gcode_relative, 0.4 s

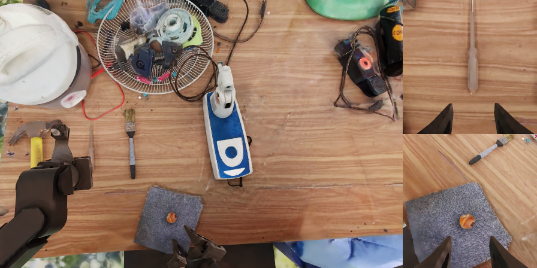R 197 64 90, 61 48 -63, 72 -67 19, 39. L 363 302 79, 26 2 -97, 4 -100 -1, 41. Camera 298 54 716, 22 -7 -97, -5 -100 6

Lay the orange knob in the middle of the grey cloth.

M2
